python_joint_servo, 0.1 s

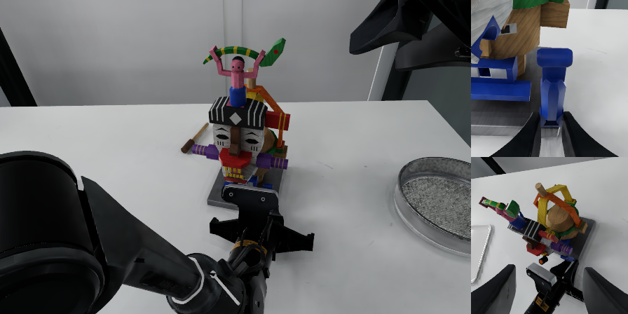R joints 11 66 -75 23 58 4, 295 -164 352, 62 43 -66, 18 -90 -40, 50. L joints -60 133 -66 -52 -54 16, 372 -77 27, 90 -29 -33, -28 -96 9, 16. Camera -2 -21 470, 76 1 -65, 0 -100 -1
right.servo_j([0.199, 1.153, -1.303, 0.395, 1.016, 0.078])
right.gripper.move(0.050)
left.servo_j([-1.050, 2.316, -1.148, -0.907, -0.934, 0.286])
left.gripper.move(0.016)

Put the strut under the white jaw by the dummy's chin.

left.servo_j([-1.031, 2.309, -1.129, -0.887, -0.967, 0.302])
left.gripper.move(0.000)
